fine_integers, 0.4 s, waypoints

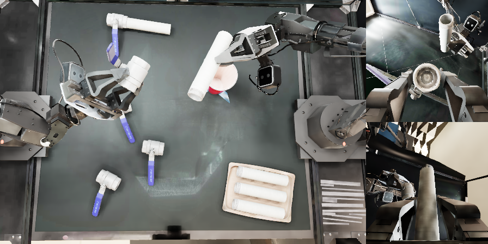R 90 -74 333, -55 77 32, -11 -45 89, 32. L 49 87 332, 50 -81 29, -10 -39 -92, 42. Camera -116 6 863, 15 -3 -99, 0 -100 4
9034,-7395,33286,8112,-15147,-23681,3215,4949,8709,33249,-7198,15983,-23456,4223

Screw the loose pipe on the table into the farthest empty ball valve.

10177,-7125,33608,14461,-14116,-27759,0,4427,8495,33604,-13460,15410,-27456,0
